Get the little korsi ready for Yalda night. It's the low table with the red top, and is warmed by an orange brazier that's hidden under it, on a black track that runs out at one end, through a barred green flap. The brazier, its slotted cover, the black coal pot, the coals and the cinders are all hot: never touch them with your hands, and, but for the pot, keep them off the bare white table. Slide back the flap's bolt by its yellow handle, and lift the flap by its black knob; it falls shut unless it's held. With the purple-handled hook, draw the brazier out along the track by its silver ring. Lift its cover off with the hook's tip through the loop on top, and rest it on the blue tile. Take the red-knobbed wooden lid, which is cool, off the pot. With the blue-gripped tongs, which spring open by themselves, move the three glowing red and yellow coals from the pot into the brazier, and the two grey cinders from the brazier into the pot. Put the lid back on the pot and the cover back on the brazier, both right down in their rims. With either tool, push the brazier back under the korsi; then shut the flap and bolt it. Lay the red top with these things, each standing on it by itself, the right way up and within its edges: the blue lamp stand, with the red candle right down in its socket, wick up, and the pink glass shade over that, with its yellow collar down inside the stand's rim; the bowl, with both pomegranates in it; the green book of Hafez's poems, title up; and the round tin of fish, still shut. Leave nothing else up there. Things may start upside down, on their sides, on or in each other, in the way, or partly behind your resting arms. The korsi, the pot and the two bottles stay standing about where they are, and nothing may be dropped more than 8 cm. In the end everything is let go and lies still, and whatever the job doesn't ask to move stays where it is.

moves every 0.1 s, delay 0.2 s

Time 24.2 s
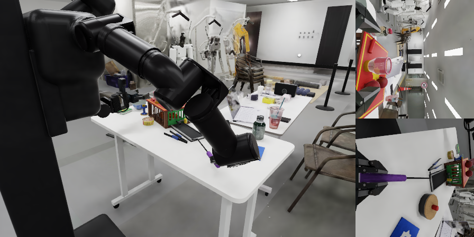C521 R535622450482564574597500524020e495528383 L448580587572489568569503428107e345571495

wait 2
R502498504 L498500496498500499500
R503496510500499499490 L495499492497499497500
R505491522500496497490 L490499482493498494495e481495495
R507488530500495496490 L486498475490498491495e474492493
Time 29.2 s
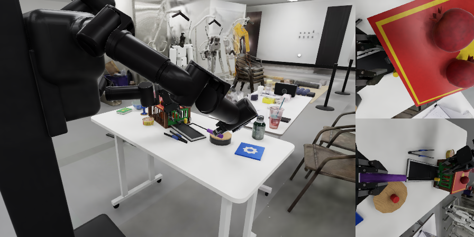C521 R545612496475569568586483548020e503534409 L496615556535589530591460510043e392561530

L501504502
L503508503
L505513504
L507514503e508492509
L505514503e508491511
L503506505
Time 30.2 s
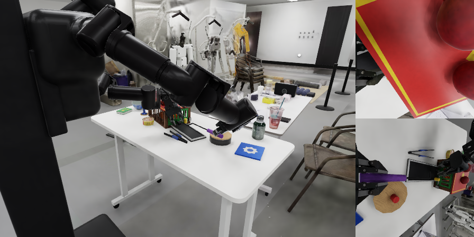C521 R545612496475569568586483548020e503534409 L499623559535588530591460511043e396557533

L503505500e505493509
L502504504
L503505503
L502503500499501500494
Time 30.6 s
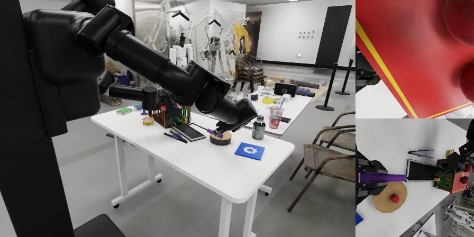C521 R545612496475569568586483548020e503534409 L500625560535588530591460511043e398556534

L502500498499501500494
L501499499500500500488
L500500500500500500488
L500500500500500500488
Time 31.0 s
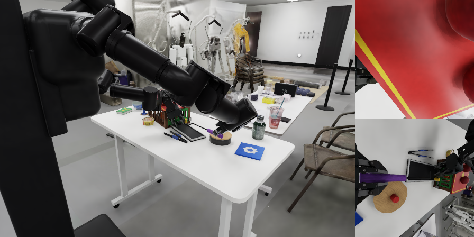C521 R545612496475569568586483548020e503534409 L501626560536589530591460510036e398555534

L500500499499500500488
L500500499500500500488
L500500499500500500488
L500500500500500500494
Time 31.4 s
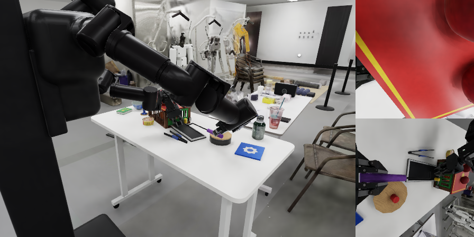C521 R545612496475569568586483548020e503534409 L501626560535589530591460510025e398555534

L500500500500500500494
L500500500500500500494
L500500500500500500504
hold
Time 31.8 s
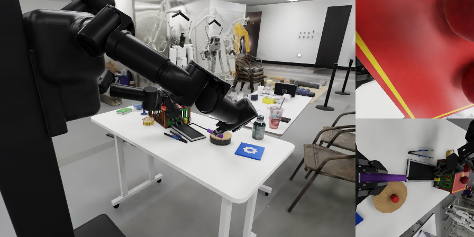C521 R545612496475569568586483548020e503534409 L501626560535589530591460510025e398555534

hold
L502498498
L503497496
L506492491
L508488487
L509482485
L509478485e506493506
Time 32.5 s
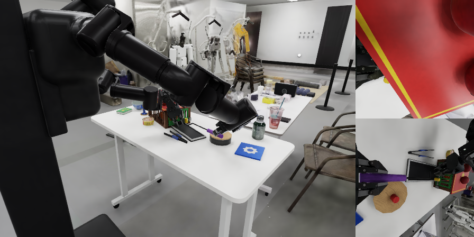C521 R545612496475569568586483548020e503534409 L503622556535589529591460510025e400554534

L508475488e505491510
L509471491
L506470496
L504469499
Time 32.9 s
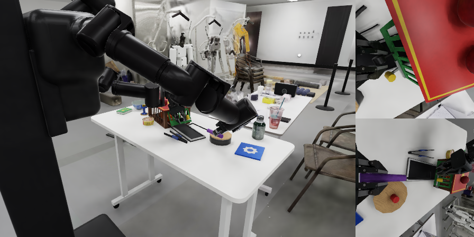C521 R545612496475569568586483548020e503534409 L505613550534589529592461511025e401553535

L502472503
L501475505
L501482505e500490516
L501487505e501489515
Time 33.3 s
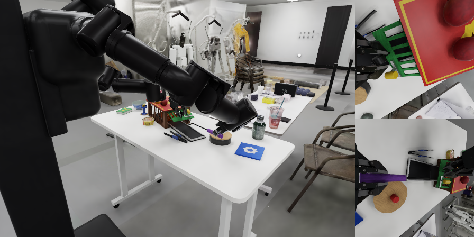C521 R545612496475569568586483548020e503534409 L505604550535589529591461511025e401550539

L501492505
L502496503
L502497503
L502497503
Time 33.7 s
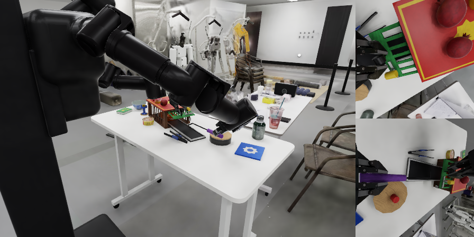C521 R545612496475569568586483548020e503534409 L505602551535589529592461510025e401549541

L502497503
L502497503
L501498502
L501499502
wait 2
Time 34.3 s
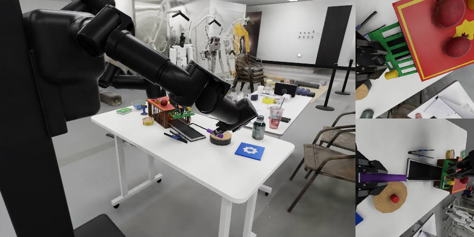C521 R545612496475569568586483548020e503534409 L505602551535589529591460510025e401548541

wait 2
R497501506
R493502512
R487504523
R483505529500500499490
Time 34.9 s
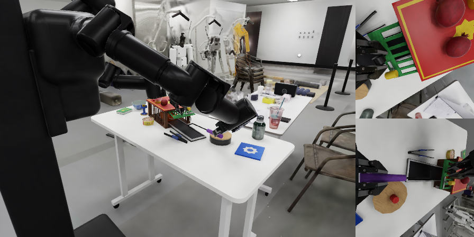C521 R544612498475570568586483548020e503534410 L505602551535589529591460510025e401548542

R485503525 Le502492508
R485502525 Le502491510
R485503528501500499490
R485501525
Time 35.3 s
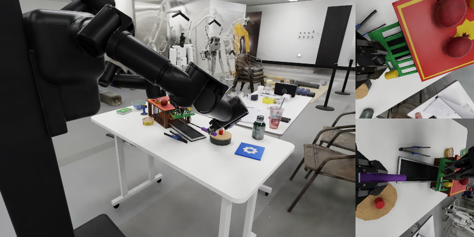C521 R539614507476570567586483548020e502536414 L505601552536589530591460510025e402547543

R486500524501499498490 L499501499
R487500527501500496490 L499501499
R482497533503499496490 L499501499e502492508
R482497532503499497490 Le502491508
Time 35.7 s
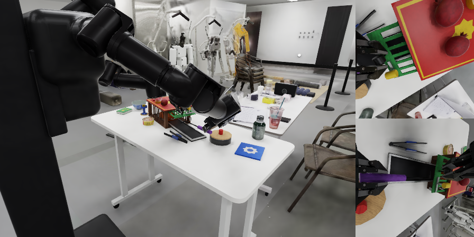C521 R532615520479570568585478548020e502538419 L505601552536589529591460510025e402546544

R485498528502499498490
R486498526502499498490
R488498522e495507510
R489499519501500499490e495507509
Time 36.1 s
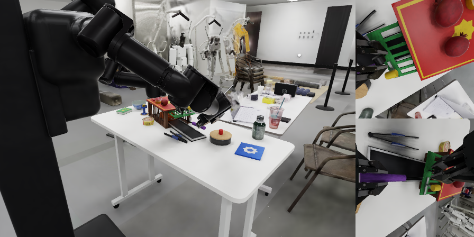C521 R526614531480569570583474549020e501539423 L505601552536589530591460510025e403544545

R489499517502500498490
R491500514502500497490 Le502492506
R493500508 Le502492507
R495502505503500495490
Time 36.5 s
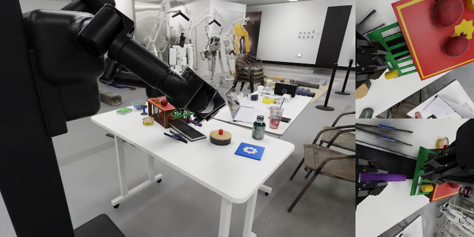C521 R523613537482568571583471548020e499541426 L505601552536589529591460511025e403544546

R497503504505499490490
R494505499507498487490
R496505496509499485490
R495506494509499485490
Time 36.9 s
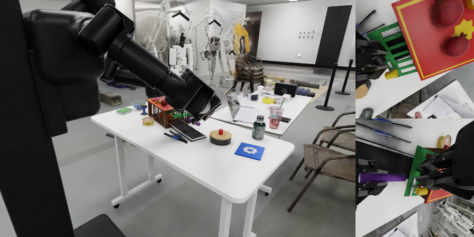C521 R522613540490564576577457547020e499542425 L505601552536589530591460510025e403542547

R494506494508498485490
R494505494508498486490 Le502494505
R495505494508498486490 Le502493505
R496505495505499490490
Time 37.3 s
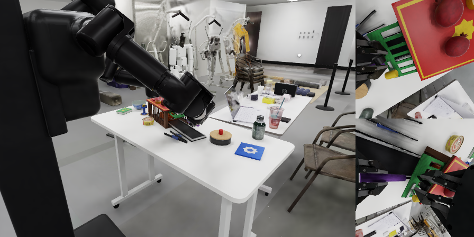C521 R520614539502555584564435541020e497544420 L505601551536589529591460511025e403542547

R496504496503499494490
R499502497502500497490
R500502497
R501501498
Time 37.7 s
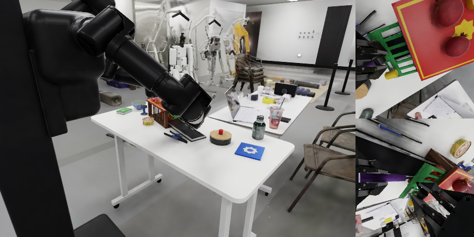C521 R519615538507550587555426538020e496545418 L505601552536589530591460510025e404541548

hold
hold
hold
hold
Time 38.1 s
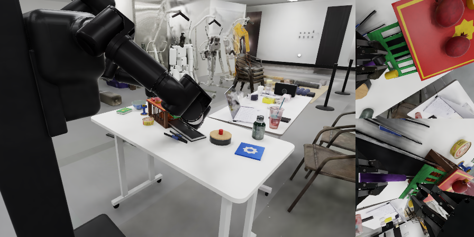C521 R519616538507550587555426538020e496545418 L505601551536589529591460510025e404540548

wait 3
R500500498
R501500496
R504500491
R506500487
R511500480
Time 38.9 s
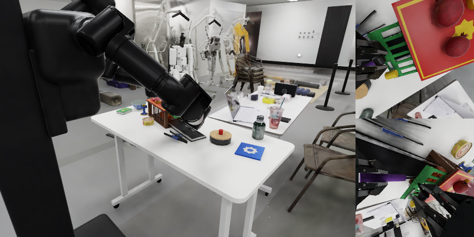C521 R520616536507550587555426538020e497544416 L505601551536589529591460510025e404540548

R515499474
R519499469
R520500467
R515500478
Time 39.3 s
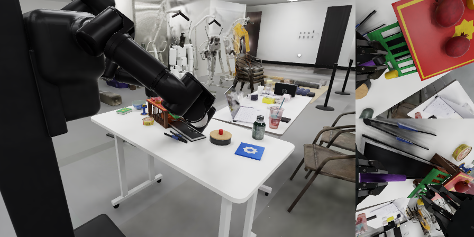C521 R525615525506549587555426538020e498541410 L505601551536589529591460510025e404540548

R514500476499502499490 Le501495504
R513497472499502499490 Le502494504
R511498476
R510497476498502500490
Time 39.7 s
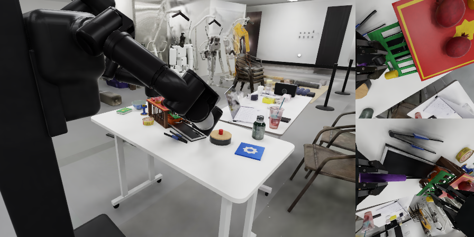C521 R529615515508550586555426538020e499538404 L505601551535589529591460510025e404540549

R510495472498503500490
R510497476498503499490
R510497476498503499490
R510495472499503499490
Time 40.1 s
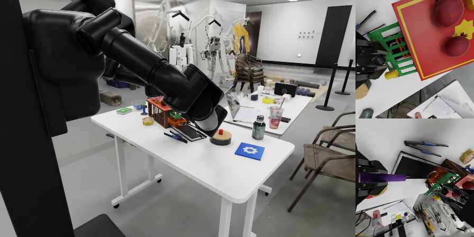C521 R533614505512552584556427538020e499533396 L505601551536589529591460510025e405539549

R511497476499502499490
R509498475498502499490
R510496471498503499490
R511497476498503499490
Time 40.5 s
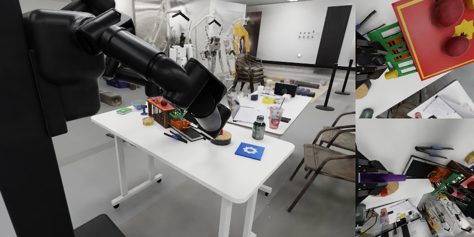C521 R536613496514553583557426537020e499529391 L505601551536589529591460510025e405539549

R510497475498503499490
R510495471498503499490e496488484
R510497476498502499490e496491487
R508498478498502500490
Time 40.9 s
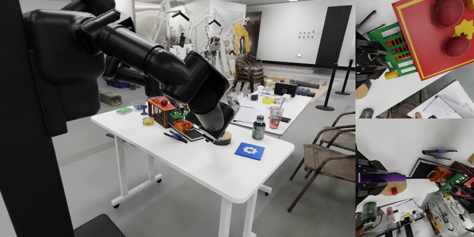C521 R540611485519555581557426536020e498524386 L505601551536589529591460510025e405539549

R507498478498502500490
R509498478498502499490
R507498483
R506499485499502500490 Le501495503
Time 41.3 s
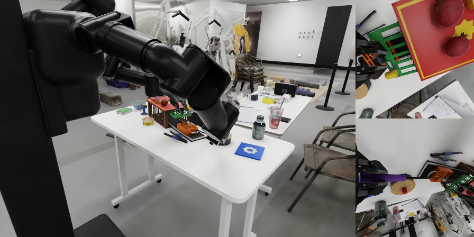C521 R543610477522557579558427537020e497520382 L505601551536589529591460510025e405539549

R507499486 Le501495503
R503500491
R502500493
R503500492
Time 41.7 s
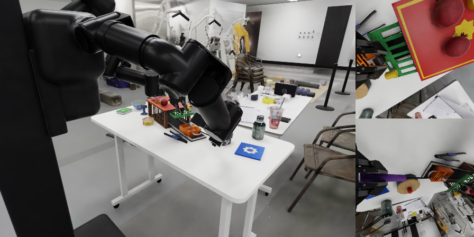C521 R545609472523557579558427536020e497518380 L505601552536589530591460510025e405538549

R504500491
R504500492499501499490
R504500493
R503501494
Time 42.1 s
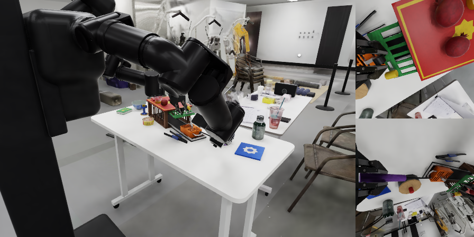C521 R546609469523558578558427536020e497517379 L505601551536589529591460510025e405538550

R502501496
R501501497
hold
hold
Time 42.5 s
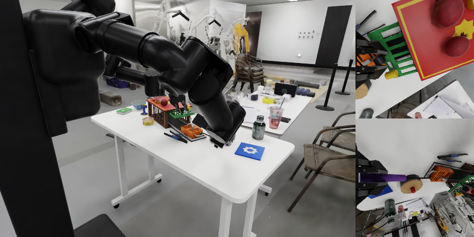C521 R546609468524558578558427536020e497517379 L505601551536589529591460510025e405538549

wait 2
L500503499500500500490
L501505498
L502512497
L502518497
L501524499
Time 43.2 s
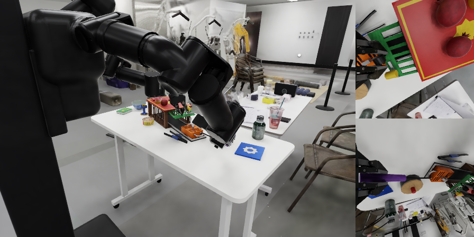C521 R546609468524558578558427536020e497516379 L506604551536589529591460510025e405539548

L500527500
L497527504
L496527507
L497517505
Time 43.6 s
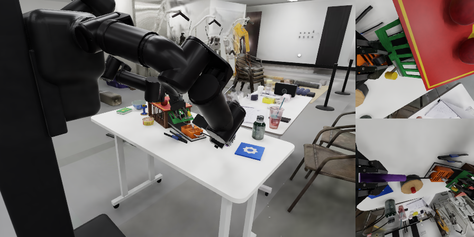C521 R546609468524558578558427536020e497516379 L505615551536589529591460510025e406542545

L497513506
L496513507
L496514507
L498508504
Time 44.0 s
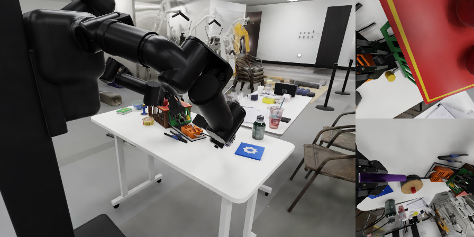C521 R546609468524558578558427536020e497516379 L504620554535589530591460510025e405543544

L498505503
L499505503
L498506504
L498505503
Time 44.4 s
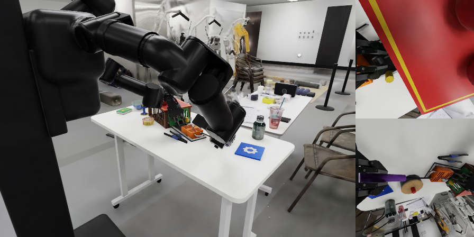C521 R546609468524558578558427536020e497516379 L502623556535589530591460510025e404544544

L499504502
L499504503
L499504503
L500502500499501499518
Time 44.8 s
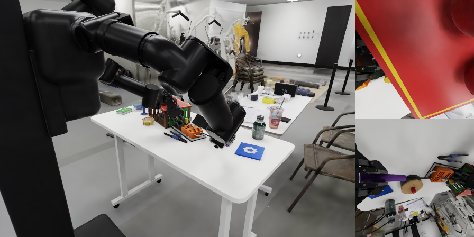C521 R546609468524558578558427536020e497516379 L501625559535589530591461510025e403545544

L502501498499501499518
L502500497499500500514
L501499498
L502499497
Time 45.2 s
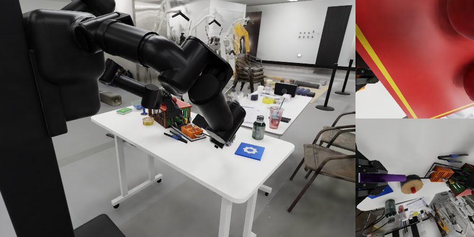C521 R546609468524558578558427536020e497516379 L501626559535589530591460510041e403545544

L502499498
L502499498
hold
hold
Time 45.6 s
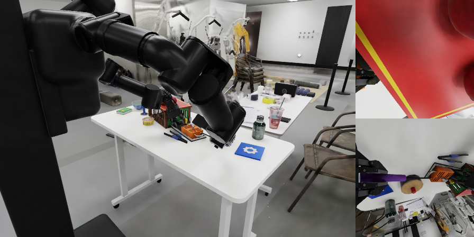C521 R546609468524558578558427536020e497516379 L501626559535589529591460511041e403545544

hold
hold
R500500502 L498496498
R499499503 L496492497
R498497505500501501490 L492482495
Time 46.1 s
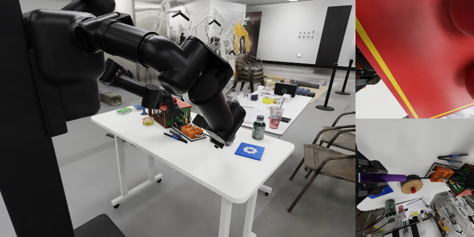C521 R547609468524558578558427536020e497516379 L501625558535589529591461511041e402545546

R498494508 L489475492500501499500
R500489507499500503490 L486472486499502496500
R502485506499500505490 L482474484498503494500
R503484505499500503490 L482480484498503495500
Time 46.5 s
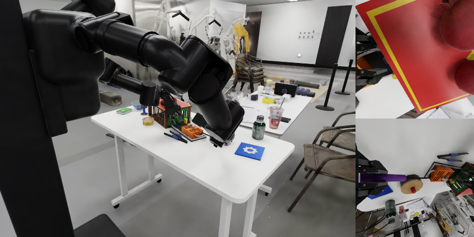C521 R546607469523560576562430537020e497515379 L496615554539588527590457510041e396544551

R503484507498500505490 L479482484498503494500
R504484508497501508490 L477480483497503492500
R506482509497501507490 L476483484497503492500
R506484513495500508490 L475482493499504490500e457507509
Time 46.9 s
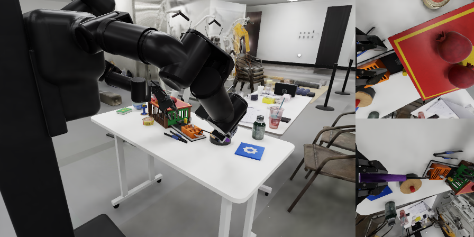C521 R548602471518566573568438539020e498513379 L488607548548585522586449508041e383545557

R506485518494500510490 L471480501500504488500e450504510
R505486519496501508490 L473486504500502491500
R504489520496500508490 L475487510502502493500
R503491521494499509490 L475485517505503493500
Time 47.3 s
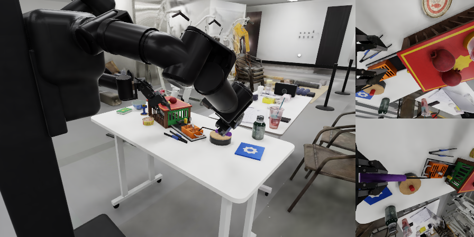C521 R550599475509574567576452543020e500514382 L478600548561577520578438504041e367545562

R505489524494500509490 L472485523506502493500
R504491518498500505490 L482491513503501496500
R504492518498500505490 L482492513505501497500
R503494517494500508490 L478487517507502496500
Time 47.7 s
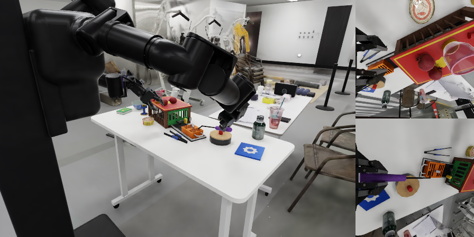C521 R551597481500580560581465546020e502517388 L470594555567570523573431497041e354541566

R504490524495500509490 L470488522508502497500
R504491518498500506490 L480492513506502498500e474492500
R504492517497500506490 L479492511506502500500e476491499
R504494517494500508490 L474489514508502500500
